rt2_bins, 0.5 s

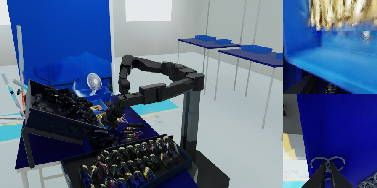R 555 -92 12, 0 0 -100, 100 7 0, 9. L 820 275 23, 46 -25 -85, -89 -3 -46, 47. Base. Camera 1137 1656 777, -36 -87 -34, -92 38 0

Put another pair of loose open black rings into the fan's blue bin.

0 128 127 127 127 128 127 255 130 128 125 127 127 128 184 128 128 128
